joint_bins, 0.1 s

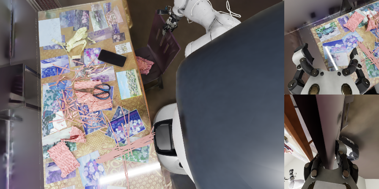R joints -131 -51 150 -62 -5 -4 75, 27 -678 3, 34 14 -93, -86 -35 -37, 21. L joints 82 -84 -116 -117 61 -35 -70, 459 343 197, 78 -22 -59, -29 -96 -2, 121. Camera 226 1 891, -2 -28 -96, -100 6 0

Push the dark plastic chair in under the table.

128 125 128 122 128 132 127 0 128 128 128 128 128 128 128 255
